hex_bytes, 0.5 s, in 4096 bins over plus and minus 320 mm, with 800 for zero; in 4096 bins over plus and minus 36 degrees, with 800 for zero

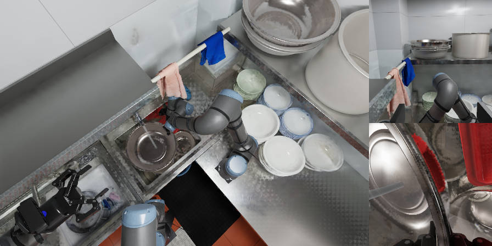R -119 1332 402, -16 78 -61, 63 55 54, 14. L -255 567 36, 73 10 68, 68 1 -73, 88. Camera 1311, 0 94 34, 100 0 0

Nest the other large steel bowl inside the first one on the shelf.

7B97CF7D083084585EFFF800800800800800800000
